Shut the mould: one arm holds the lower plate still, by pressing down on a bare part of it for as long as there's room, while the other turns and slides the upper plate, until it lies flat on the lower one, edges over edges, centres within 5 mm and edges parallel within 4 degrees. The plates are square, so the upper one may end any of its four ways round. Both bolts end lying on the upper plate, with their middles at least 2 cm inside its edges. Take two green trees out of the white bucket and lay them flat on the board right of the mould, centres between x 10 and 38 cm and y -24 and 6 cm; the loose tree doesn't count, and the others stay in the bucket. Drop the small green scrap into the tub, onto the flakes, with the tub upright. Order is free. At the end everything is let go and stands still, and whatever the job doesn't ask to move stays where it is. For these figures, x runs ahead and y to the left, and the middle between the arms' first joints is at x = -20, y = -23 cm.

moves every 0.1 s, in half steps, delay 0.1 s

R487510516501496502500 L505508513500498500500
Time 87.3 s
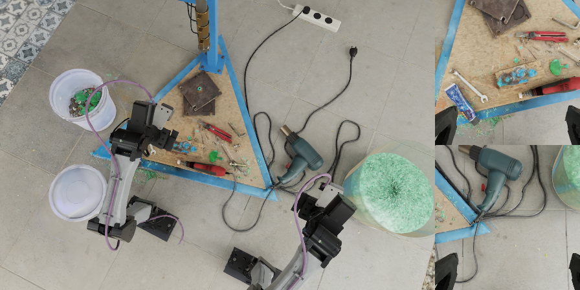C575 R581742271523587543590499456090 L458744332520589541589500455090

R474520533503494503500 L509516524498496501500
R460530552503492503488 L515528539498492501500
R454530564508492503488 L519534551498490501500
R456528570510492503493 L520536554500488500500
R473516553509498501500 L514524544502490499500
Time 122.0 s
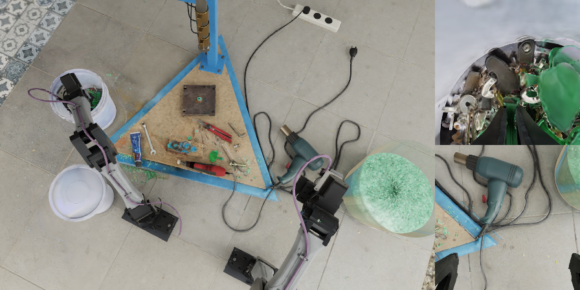C575 R582747282525588540585500447089 L354808377458589518543502590007

L504390505
L504364505507500502494
L521354499507516502494
L537356490506530500494
L555356481504542500494
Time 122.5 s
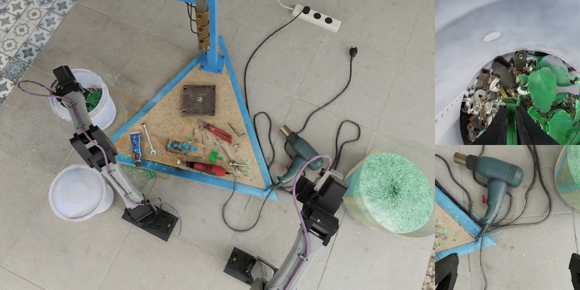C575 R582747282525588540585500447089 L355796377460590518546503589007

L560338484510548503494
L546360491512538504494
L535358497514526503494
L527360498511518502494
L521378499511512502494
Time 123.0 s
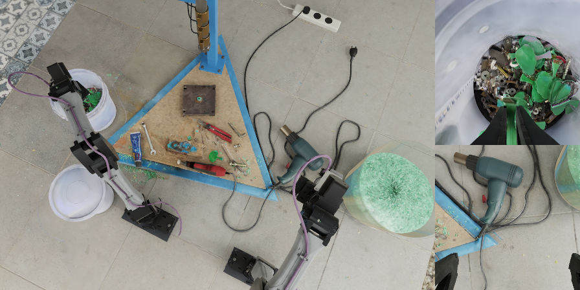C575 R582747282525588540585500447089 L361779375465590525563503578007

L518412497510508503494
L520462490501506497494
L519470493
L513466500506504500494
L510460505509502501494
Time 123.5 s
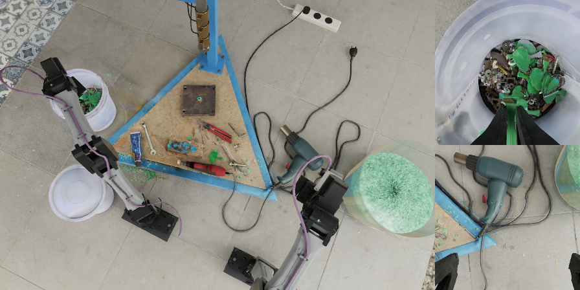C575 R582747282525588540585500447089 L362771374466590526565503576007

L508460505510502503494
L506462504510502503494
L503472501508500503494
L500472500508500503494
L499474498506500504494
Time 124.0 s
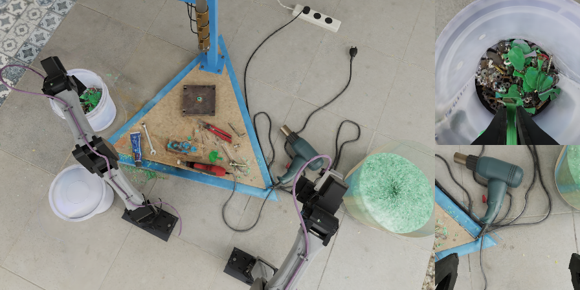C575 R582747282525588540585500447089 L364769375467590528566501575007

L500482500
L498494501
L496506501
L498508501
L498508501
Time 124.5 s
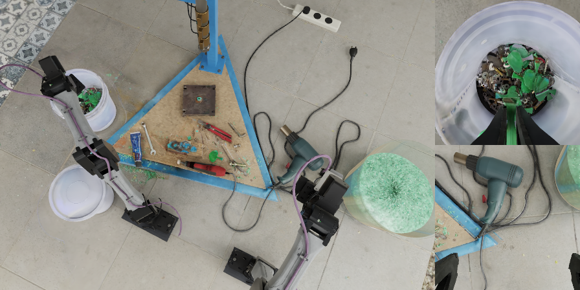C575 R582747282525588540585500447089 L364765375465589531566500575007

L498506501
L498504501
L498504501
L498504501
L498504501
L498504501
L498504501
L498504501
L498504501
L522504502500506500494
L545504506500512500494
L574502509500520500494
L588482512504526500494
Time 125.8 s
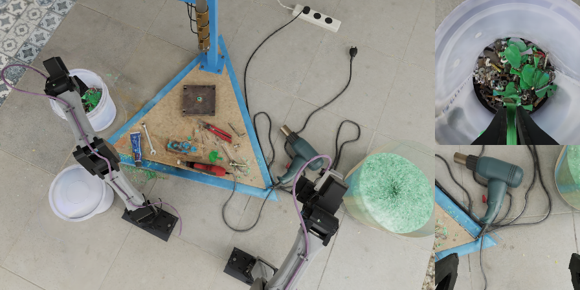C575 R582747282525588540585500447089 L367769375468590529569501573007

L591466515510528503494
L564464510510522503494
L564472510509522501494
L570482510506522500494
L586488508504526499494
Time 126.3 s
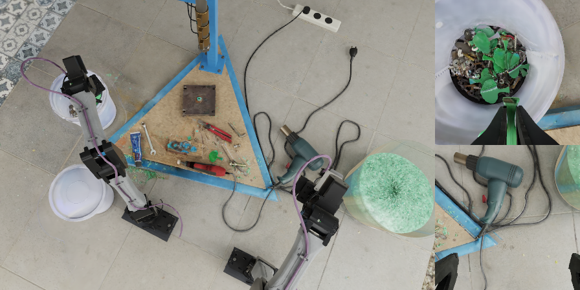C575 R582747282525588540585500447089 L382768377471589534579502561007

L571484507506522498494
L571482507507522497494
L573484507507524497494
L585488504506526498494
L569486506506522500494
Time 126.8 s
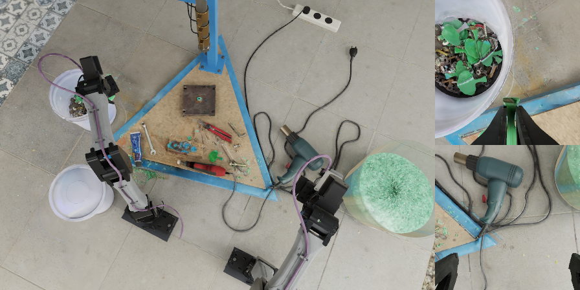C575 R582747282525588540585500447089 L397768379477590538588502548007

L570490505506522498494
L572494503506522498494
L584500501506526498494
L565494501506520498494
L568496504507520497494
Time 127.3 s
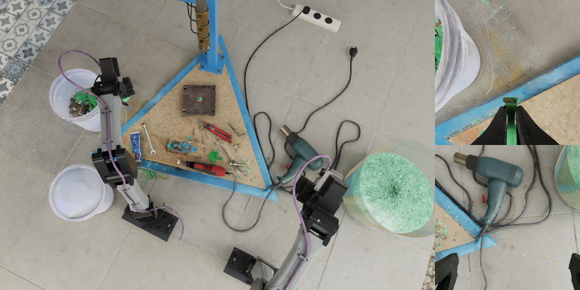C575 R582747282525588540585500447089 L412770380483590540594502534007

L570500504507522497494
L583508499506524498494
L566500501506520498494
L567500502507520495494
L567504502507522495494
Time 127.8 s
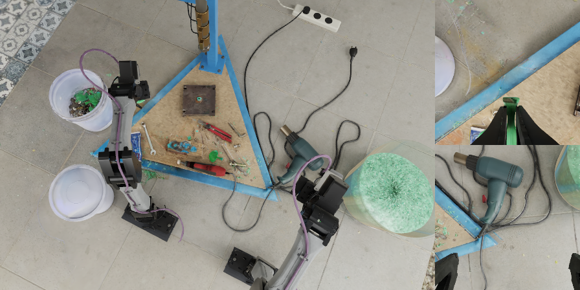C575 R582747282525588540585500447089 L427774380489590542598502520007

L580512498505524496494
L568506498505520496494
L570504499507522495494
L571504501507522495494
L581512499507524495494
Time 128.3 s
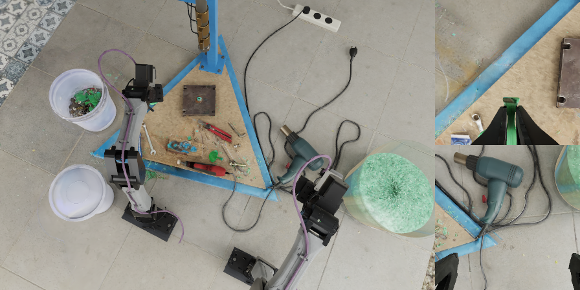C575 R582747282525588540585500447089 L439779380495590543600502507007

L566504499505520496494
L568508500505522496494
L569512502505522496494
L581524499502524495494
L567522496500520496494
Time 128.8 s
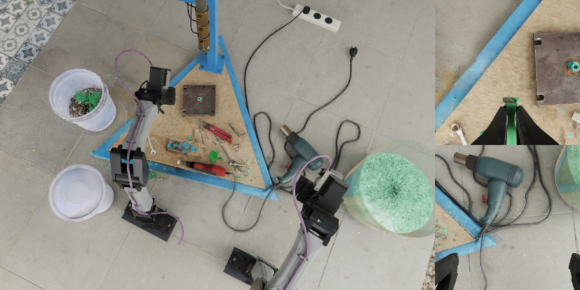C575 R582747282525588540585500447089 L453781380501589546600502493007

L570528497500522496494
L570538499499522496494
L581548499497526497494
L568544498495520498494
L570542497494522496494
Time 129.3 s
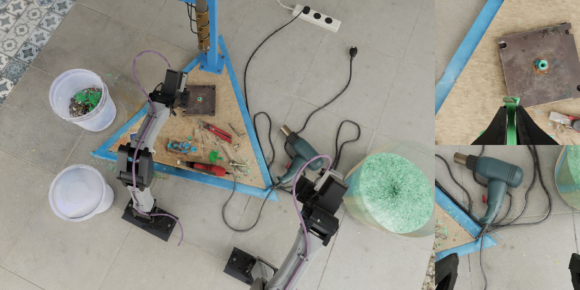C575 R582747282525588540585500447089 L467784380509588547598502478007

L570538499497522497494
L584540501497526497494
L569530502499520496494
L572524505500522494494
L574522509500522494494
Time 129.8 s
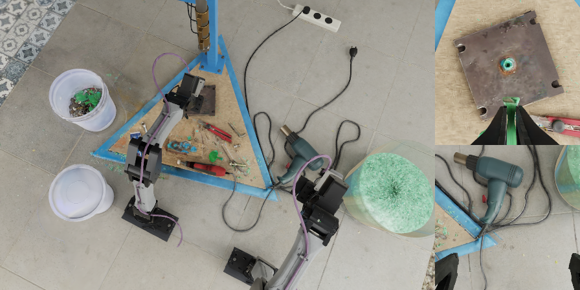C575 R582747282525588540585500447089 L481791379514589542593502464007

L587526510500526496494
L570526505500520496494
L574528498499522496494
L575528500498524494494
L588532505498526494494
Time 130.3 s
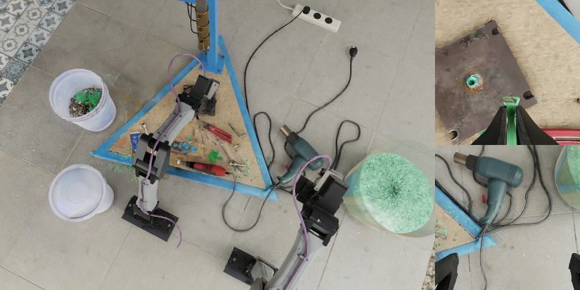C575 R582747282525588540585500447089 L494795379520589541588502452007

L569528502499522496494
L572530498499522496494
L574532498499524496494
L584536502498528494494
L576554497496524495494
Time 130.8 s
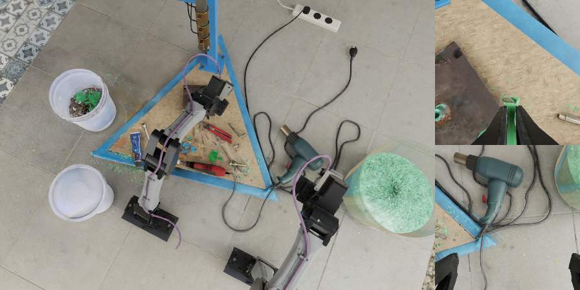C575 R582747282525588540585500447089 L507800380526589538580502441007

L558564495496518495494
L537562497497512497494
L523554500497508497494
L515548501499504496494
L513544500498504494494
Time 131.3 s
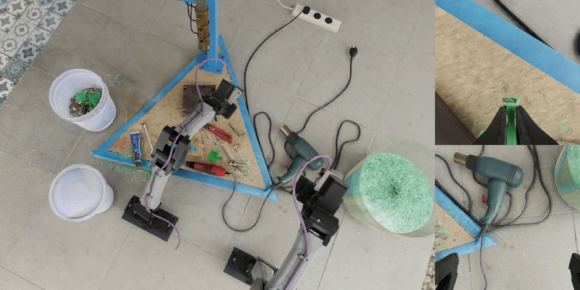C575 R582747282525588540585500447089 L515810380529589535575502434007

L511544496497504497494
L507546491495504498494
L505540490493502498494
L504540488493502498494
L505540490495502498494
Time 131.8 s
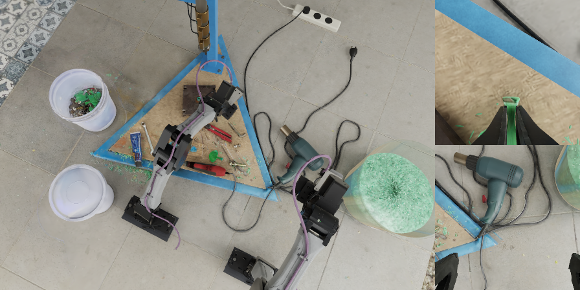C575 R582747282525588540585500447089 L516813381530588536575502434007

L504544488493502498494
L503546486493502498494
L504540488493502498494
L504534488493502498494
L504528488493502498494
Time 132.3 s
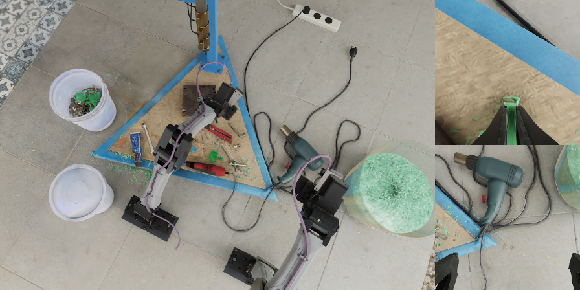C575 R582747282525588540585500447089 L516816381530588537575502434007

L504526488493502498494
L504526488493502498494
L504526488493502498494
L504524488493502498494
L502518489
L502508493
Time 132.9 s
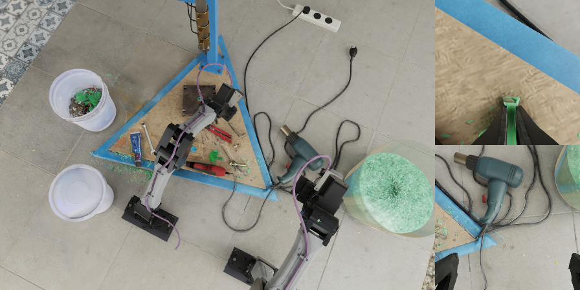C575 R582747282525588540585500447089 L517819380531589534574500433007

hold
hold
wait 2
L499498498500500500515
L499498498500500500515
L499498498500500500512
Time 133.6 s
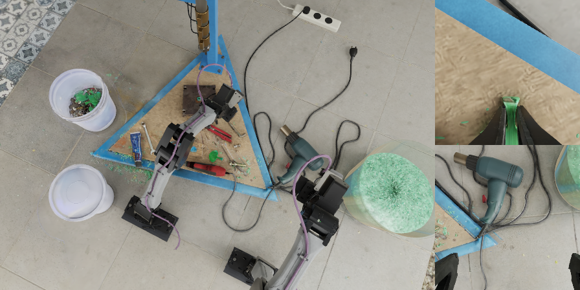C575 R582747282525588540585500447089 L517819380532589534574499432014

L496498501
L494484502
L494472502
L496446495
L496420489
L500414461498514505511
L508412441499528509511
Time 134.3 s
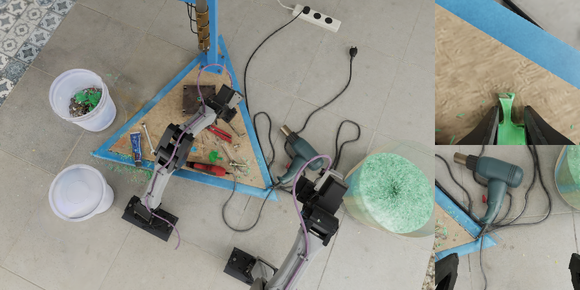C575 R582747282525588540585500447089 L516818377530590531573499432023

L514422424499540509506
L512444408498546511500
L503462424497538510500
L502468426497538510500
L505462428499538509500
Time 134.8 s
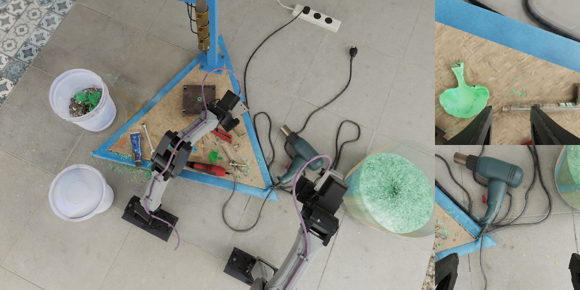C575 R582747282525588540585500447089 L519812362530593521557500418031

L505458438500534506500
L509454433500536506500
L508456437500534504500
L502462437498532505500
L500464455499524503500
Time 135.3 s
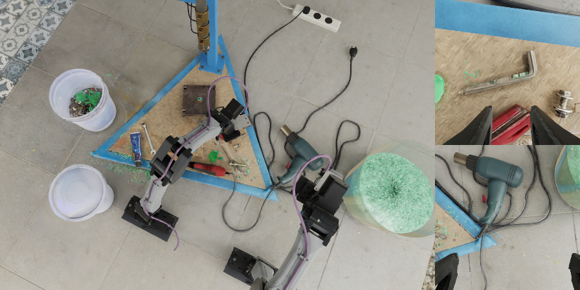C575 R582747282525588540585500447089 L520810349527596511539500408031

L501464463501520502500
L501464468503518501500
L501464468503518501500
L501462470503516501500
L502464476502514499500
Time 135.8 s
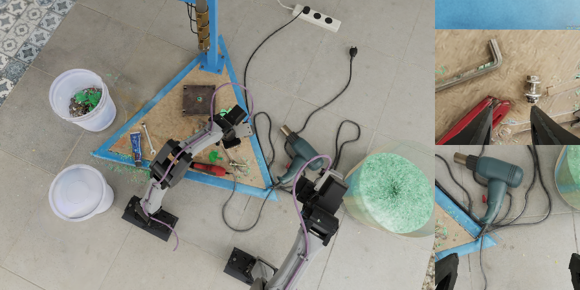C575 R582747282525588540585500447089 L520810341525597506528499404031

L500464478502512499500
L499466479502512499500
L500466478502512499500
L501464480502512499500
L500466487502508499500
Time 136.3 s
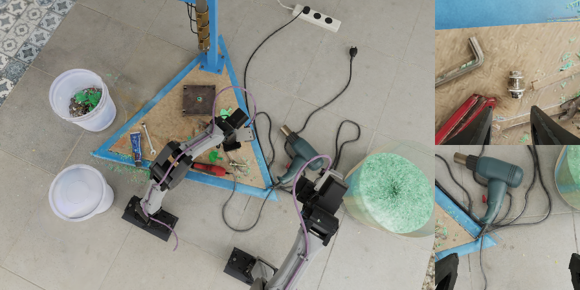C575 R582747282525588540585500447089 L521810337523597504522499402031

L500466494501506497500
L499466498
L500464500503504497500
L501464502503502497500
L503468503504502494500
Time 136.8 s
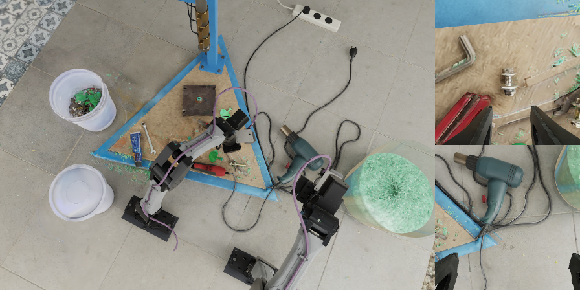C575 R582747282525588540585500447089 L520809336522597502519498402031

L504476505
L504486505
L501496504
hold
hold
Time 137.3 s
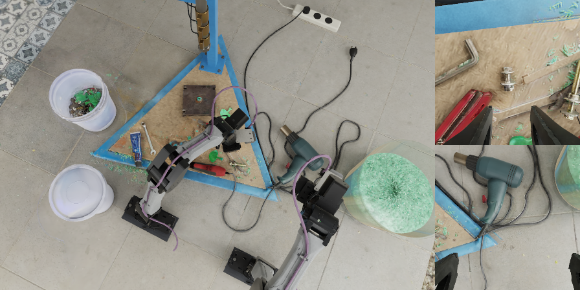C575 R582747282525588540585500447089 L521805336525597504518499402031

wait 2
L510522505498494507500
L517538506497488514500
L518556508496484518500
L506570498493484522500
L491572493491486522500
L486562497494488519500
